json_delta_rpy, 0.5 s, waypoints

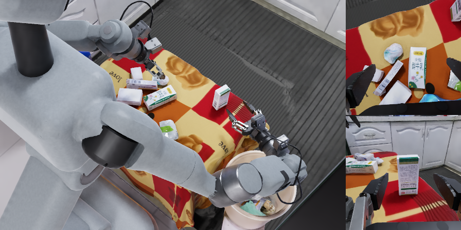R 507 -244 625, 36 93 -12, 93 -36 -1, 72. L 417 55 691, 42 -10 -90, -25 -97 0, 100. Camera -207 -530 1810, 39 32 -86, 63 -78 0

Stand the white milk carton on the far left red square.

{"right": {"position": {"x": 0.1, "y": -0.1, "z": 0.1}, "rotation": {"roll": 0.0, "pitch": 0.0, "yaw": 0.1}}, "left": {"position": {"x": 14.4, "y": -21.9, "z": -13.1}, "rotation": {"roll": 4.1, "pitch": 11.9, "yaw": -2.0}, "grip": 0.89}}
